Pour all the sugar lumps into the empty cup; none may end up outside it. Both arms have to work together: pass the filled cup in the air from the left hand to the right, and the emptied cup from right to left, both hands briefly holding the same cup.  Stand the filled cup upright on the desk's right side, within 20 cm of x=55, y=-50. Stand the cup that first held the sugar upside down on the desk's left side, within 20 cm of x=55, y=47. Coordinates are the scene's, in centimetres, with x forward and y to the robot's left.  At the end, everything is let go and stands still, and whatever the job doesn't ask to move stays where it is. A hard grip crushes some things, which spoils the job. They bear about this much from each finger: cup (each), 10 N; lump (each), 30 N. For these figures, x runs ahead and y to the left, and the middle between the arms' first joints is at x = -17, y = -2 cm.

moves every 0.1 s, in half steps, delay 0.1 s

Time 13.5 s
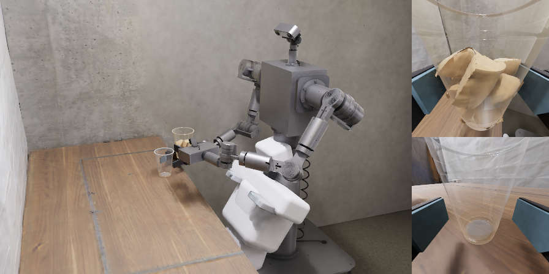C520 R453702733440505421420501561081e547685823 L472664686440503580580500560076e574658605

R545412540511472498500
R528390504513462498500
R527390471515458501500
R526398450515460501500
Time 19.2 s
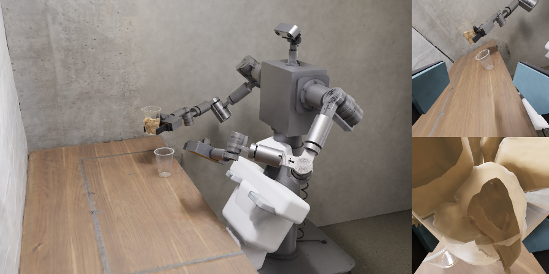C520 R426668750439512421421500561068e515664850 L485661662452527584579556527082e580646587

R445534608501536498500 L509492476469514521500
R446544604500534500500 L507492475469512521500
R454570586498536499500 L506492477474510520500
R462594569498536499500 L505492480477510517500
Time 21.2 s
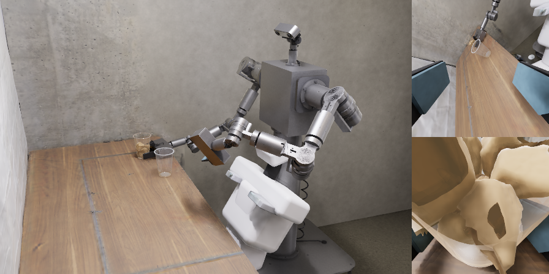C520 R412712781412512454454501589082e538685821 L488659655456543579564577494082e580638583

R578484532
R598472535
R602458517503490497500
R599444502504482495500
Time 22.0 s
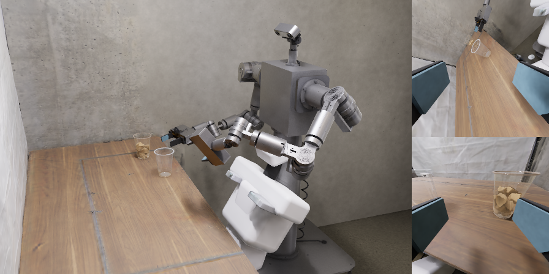C520 R449695776423519440438500579082e558682853 L488659655456543579564577494082e580638583

R567480407505476493500
R563484406504478495500
R551486412503480497500
R537488422503484497500
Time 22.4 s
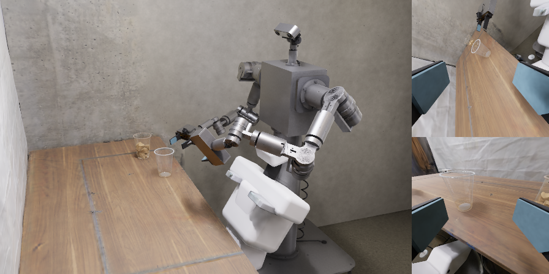C520 R462692756434524428426500568082e549678858 L488659655456543579564577494082e580638583

R517490440503488497500
R502492458501490498500
R499496480
R500498494
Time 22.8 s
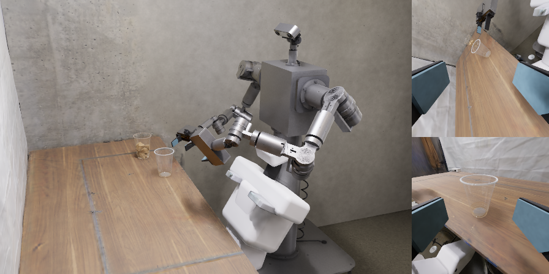C520 R463690747440525424422500562082e541677856 L488659655456543579564577494082e580638583

hold
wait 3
R496524494495500502500
R492546487491500507500
R483570475485502512500
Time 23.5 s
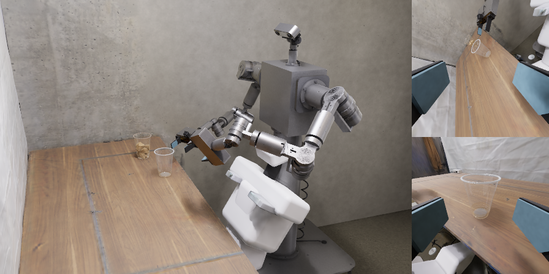C520 R463695745440521423421500561082e546681847 L488659655456543579564577494082e580638583

R475582463478502513500
R466558447480502508500
R453522436485502505500
R456502444492500504500
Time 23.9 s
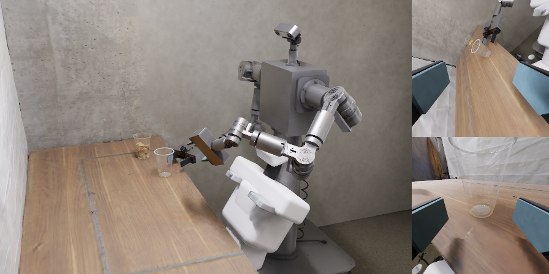C520 R455707735438505422421500562082e555688822 L488659655456543579564577494082e580638583

R467498456
R472496465
R475494468
R481486476
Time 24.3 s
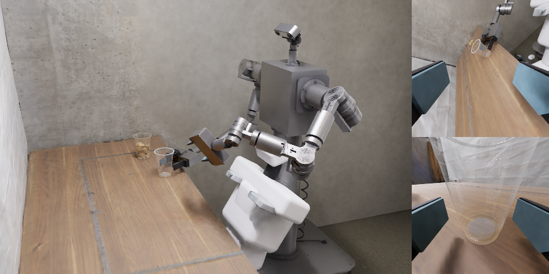C520 R449707726438505421421500562082e548687813 L488659655456543579564577494082e580638583

R485478482
R493488491500500500493
R499496497500500500493
hold
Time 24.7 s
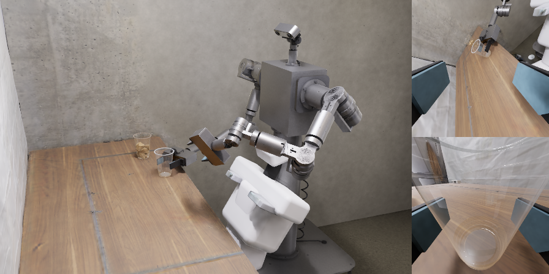C520 R446704724438505422422501562077e546686811 L488659655456543579564577494082e580638583

hold
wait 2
R501474498
R501446496
R508436488490498481500
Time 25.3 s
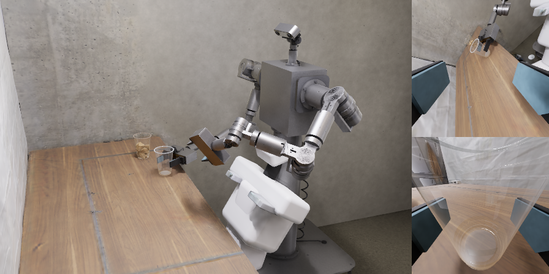C520 R446698724438505422422501562077e544686815 L488659655456543579564577494082e580638583

R515434482479496458500
R523438472477492451500
R525448466475492446500
R527456459475492444500
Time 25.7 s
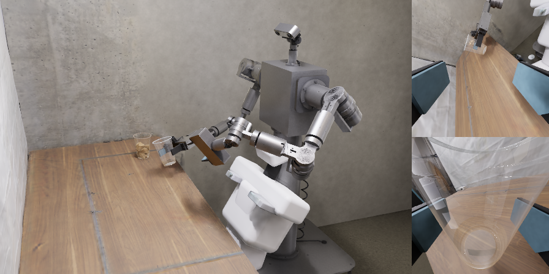C520 R451686718444512418429543555077e533682825 L488659655456543579564577494082e580638583

R531462454475492446500
R535470451473494446500e463478491
R536478447473492444500
R537482445473492444500
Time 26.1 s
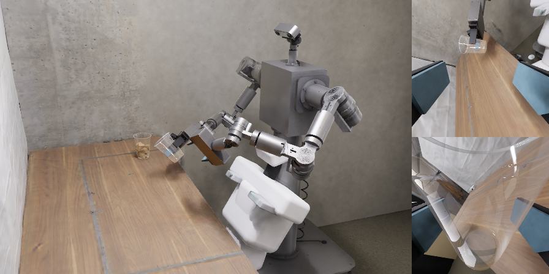C520 R458679707456517412454581538077e522676826 L488659655456543579564577494082e580638583

R535484444473494444500e489494466
R534488440472494443500
R532488439472494443500
R529490438474492442500
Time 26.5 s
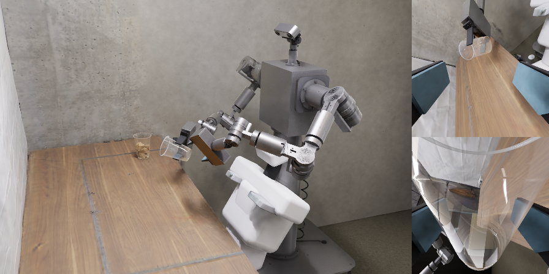C520 R466676694468514406495599516077e518673818 L488659655456543579564577494082e580638583

R525490437472492443500
R518492437472494443500
R513496434474494442500
R507498439478494450500
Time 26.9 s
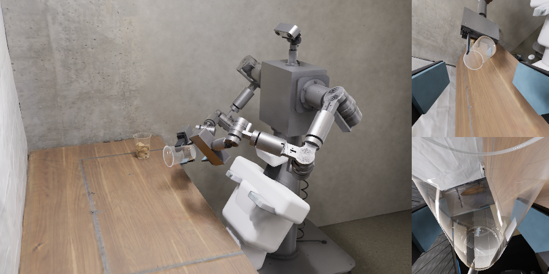C520 R471675680478505403540591496077e514668808 L488659655456543579564577494082e580638583

R501500445479494457500
R497500461485496469500
R497502473492498480500
R499500485495498490500
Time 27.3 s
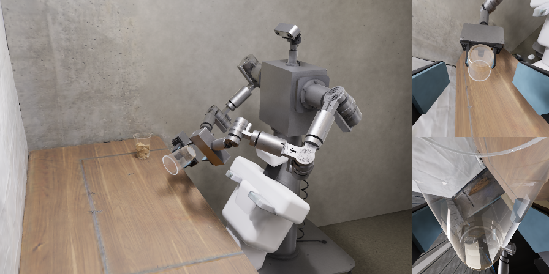C520 R470675671481499402563576487077e509661800 L488659655456543579564577494082e580638583

R501500496
hold
hold
hold
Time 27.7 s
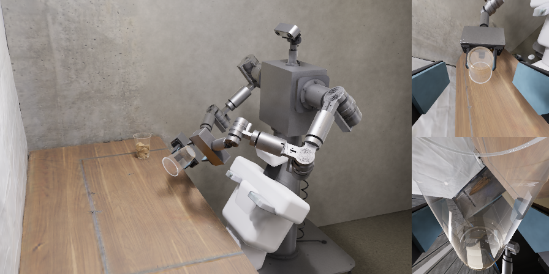C520 R470675670482498402564576487077e508660798 L488659655456543579564577494082e579638584

L491510514501498498500
L482518527501498496500
L478522539501498496500
L474526544501498496500
L478522539
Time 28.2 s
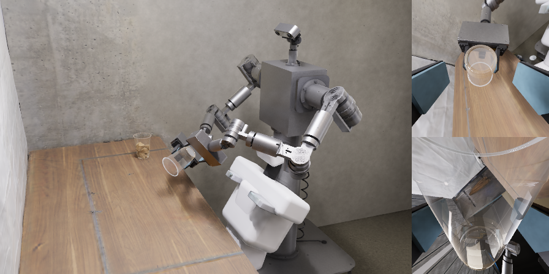C520 R470675670482499402564576487077e508660798 L483664662455544578566575496082e576639587

L482516532
L486514527
L487514525
L488512521
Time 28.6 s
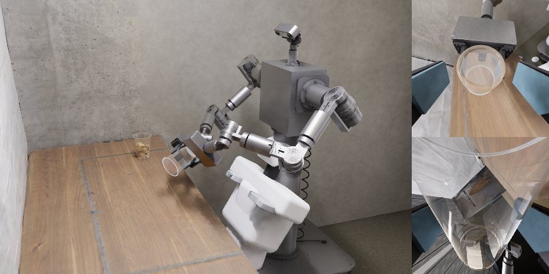C520 R470675670482498402563576487077e508660798 L479667668455544578567575496082e572641592

L491510520e490516522
L496506511500500500481e495514515
L499500504503500499481
L500500500500500500493
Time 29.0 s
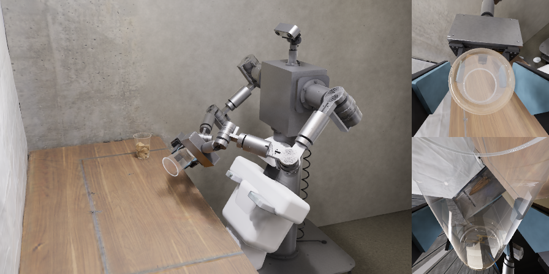C520 R470675670482498402564576487077e508660798 L478668671456543579566575496066e570643596

hold
hold
hold
R500500500500500500506
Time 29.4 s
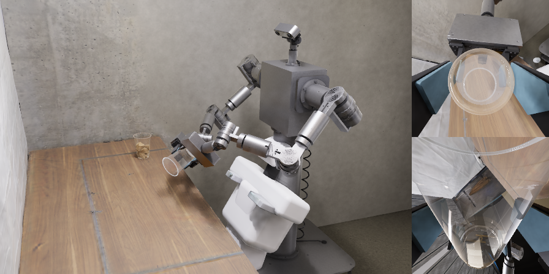C520 R470675670481499402564576487077e508660798 L478668671456544578566575496066e570643596

R500500500500500500506
R504500518 L494500468
R508502537 L488498434
R509504558 L486494408504490495500
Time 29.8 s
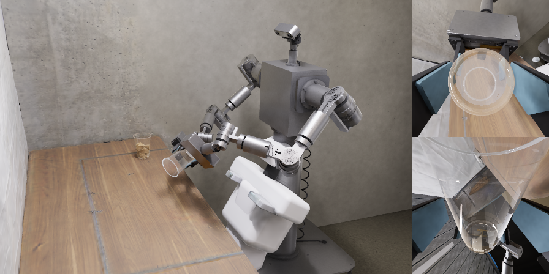C520 R471675674482499402563576487082e509662804 L477668665456544578566575496066e571642594

R510502572 L488494396507484492500
R511502576 L493496400510472484500
R511502576 L496492409513458477500
R510504567 L504496412513458477500e551506459
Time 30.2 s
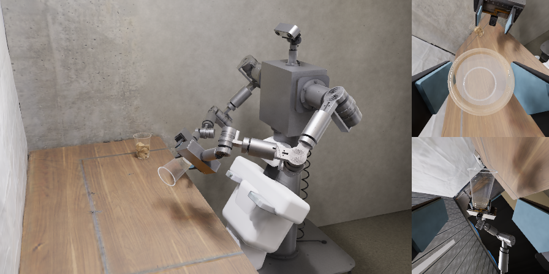C520 R474675690482498402563576487082e511667819 L475666643444544571574565518066e577640587

R509504558 L506498413514458478500e549504464
R507502541 L505502415515458476500
R503502529 L506506413513458475500
R501502515 L505508415513458477500
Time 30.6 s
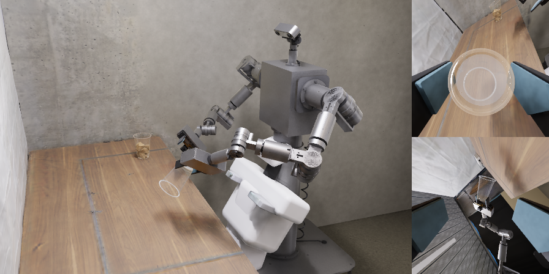C520 R476675699482499402563576487082e513669828 L476666624432548555573547549066e587638578

R501502504 L505508415513458477500
L503512414513458477500e521490484
L502512416514458478500e514494490
L502514418515458476500
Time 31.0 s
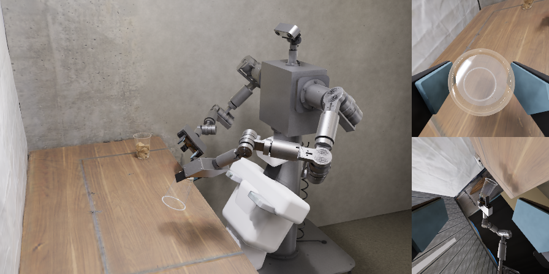C520 R476676700481499402564576487082e513669830 L476669605426556538559527576066e592634574

L503516414513458475500
L502516416514458478500
L502518418514458478500
L503526420513460477500
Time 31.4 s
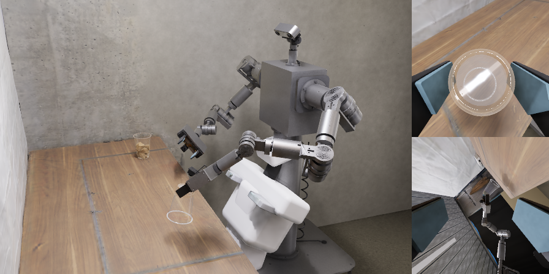C520 R476676700481499402564576487082e513669830 L477673586429567520534508594066e592631573

L504530423513460477500
L506550447508478488500
L505568468e502538511
L508562484e502538511
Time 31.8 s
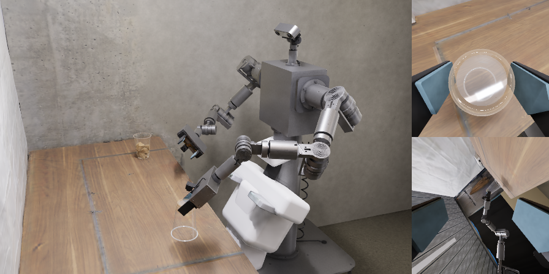C520 R476676700481499402564576487082e513669830 L478684573433573512518500598066e589632574

L503544497
L501534498
L500528500
L502516501
